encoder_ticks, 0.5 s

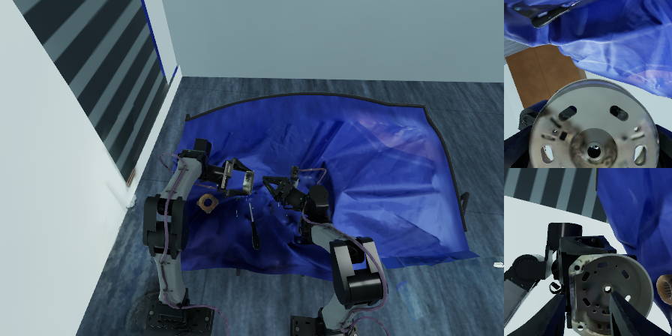R joints 13 100 45 58 -48 78, 399 -6 245, 47 88 3, 23 -9 -97, 29. L joints -1 116 95 -60 70 -81, 404 62 217, 3 -94 -34, 95 -7 30, 77. Camera -80 13 1011, 57 4 -82, 10 -100 2
2201,3185,2558,2704,1498,2931,29,2033,3373,3134,1365,2849,1124,77

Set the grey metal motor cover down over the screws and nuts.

2211,3076,2517,2464,1540,2705,30,2053,3361,3124,1353,2695,1344,36
